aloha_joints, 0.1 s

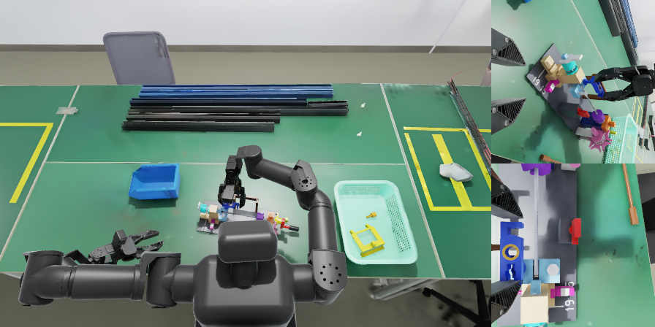R joints -87 -7 104 -62 -9 -27 78, 407 73 140, -25 5 -97, 16 99 1, 76. L joints -15 113 -87 -109 53 -53 -22, 228 358 193, 49 -72 -49, -82 -57 1, 42. Camera -161 -12 1384, 54 1 -84, 1 -100 -1
[-0.265, 1.971, -1.520, -1.901, 0.928, -0.931, -0.392, 0.39, -1.524, -0.118, 1.821, -1.080, -0.160, -0.474, 1.357, 0.70]

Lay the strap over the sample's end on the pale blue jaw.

[-0.265, 1.971, -1.520, -1.901, 0.928, -0.931, -0.391, 0.40, -1.515, -0.108, 1.825, -1.064, -0.155, -0.476, 1.354, 0.32]
